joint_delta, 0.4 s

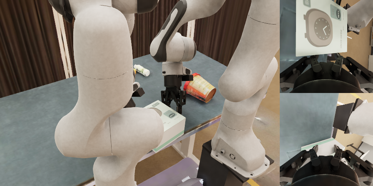R joints 12 -3 -3 -161 26 128 30, 233 -147 70, -48 27 -83, -88 -12 46, 60. L joints -24 -4 -8 -163 -45 137 41, 205 36 66, -42 -30 -86, -87 -13 47, 60. Camera -422 427 764, 70 -43 -57, -53 -85 0

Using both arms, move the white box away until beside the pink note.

R489499496591468409534500 L534484522577589416446499
